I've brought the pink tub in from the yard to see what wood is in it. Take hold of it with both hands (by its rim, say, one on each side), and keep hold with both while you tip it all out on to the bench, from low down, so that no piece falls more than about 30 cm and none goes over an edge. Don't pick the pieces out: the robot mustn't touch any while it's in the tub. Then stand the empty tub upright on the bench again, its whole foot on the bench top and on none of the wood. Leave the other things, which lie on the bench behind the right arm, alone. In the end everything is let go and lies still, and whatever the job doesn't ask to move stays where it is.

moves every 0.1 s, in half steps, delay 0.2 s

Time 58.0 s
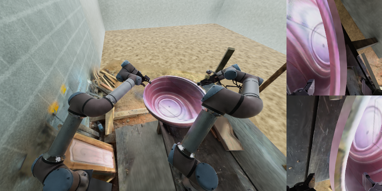C548 R636687453439577521423450460088 L512688456569571487436568535088

R531460489 L466456505
R531462489 L464456506
R531462489 L464458506
R525470492 L470464505
R517478493 L480472503
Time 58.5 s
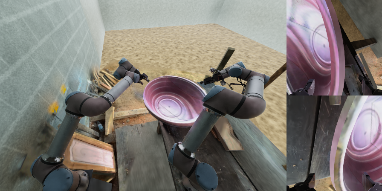C548 R640681452439577521423450460088 L507683457569571487436568535088

R512486496 L488480502
R506494497 L494486501
R504496499 L498488500
L498490500
L500492500
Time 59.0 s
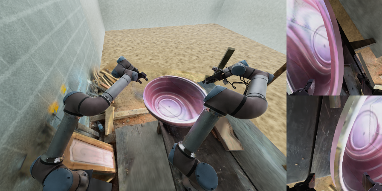C548 R643678451439577521423450460088 L504680458569571487436568535088

L500494500
hold
hold
hold
hold
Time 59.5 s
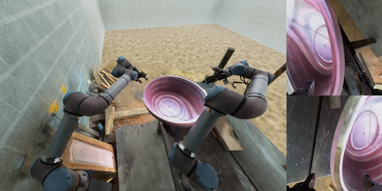C548 R643678451439577521423450459088 L503679458569571487437569536088

hold
hold
hold
hold
hold
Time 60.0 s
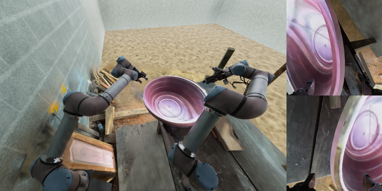C548 R643678451439577521423450459088 L503679458569571487437569536088

hold
hold
hold
hold
hold
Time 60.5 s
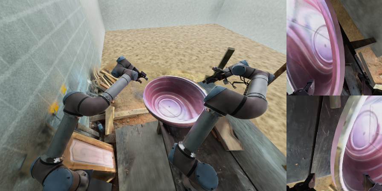C548 R643678451439577521423450459088 L503679458569571487437569536088

hold
hold
hold
hold
hold
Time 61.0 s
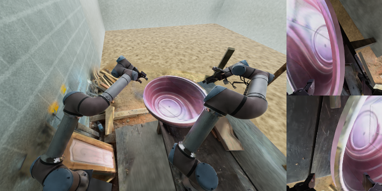C548 R643678451439577521423450459088 L503679458569571487437569536088

done
